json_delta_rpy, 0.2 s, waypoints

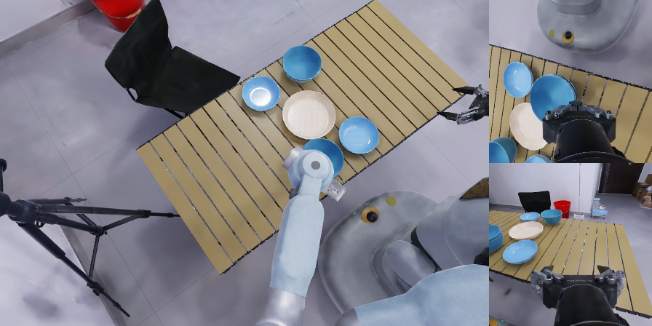R 299 -324 114, 78 22 -59, 26 -97 -2, 104. L 366 168 86, 8 -29 -96, -24 92 -29, 4. Camera 278 474 1035, 24 -17 -96, -59 -81 0

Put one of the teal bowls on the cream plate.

{"left": {"position": {"x": 0.5, "y": 0.6, "z": 6.4}, "grip": 0.00}}
